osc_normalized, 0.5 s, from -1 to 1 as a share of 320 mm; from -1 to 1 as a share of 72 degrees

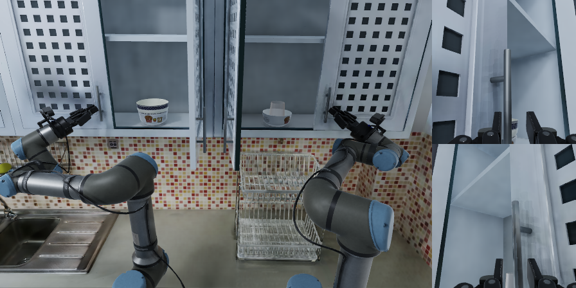R 420 -486 737, 57 67 48, 76 -65 0, 28. L 420 506 740, 54 -75 39, -81 -58 0, 28. Camera -774 10 1057, 93 -1 -37, -1 -100 0

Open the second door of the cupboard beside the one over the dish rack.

[-0.009, 0.036, 0.028, 0.001, 0.002, 0.014, 0.35, -0.011, -0.039, 0.022, -0.007, -0.005, -0.019, 0.36]
